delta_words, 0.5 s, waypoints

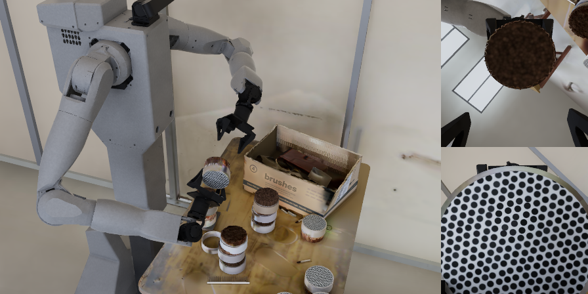R -28 1071 1381, 35 -49 80, 78 63 5, 83. L 33 978 1448, -34 50 -80, 78 62 5, 90. Camera 1403, 0 56 83, 100 0 0

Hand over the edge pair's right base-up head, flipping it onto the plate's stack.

R up 5 near 1 tipaway 1 tipright 1 close 13 L right 2 tipaway 0 close 1
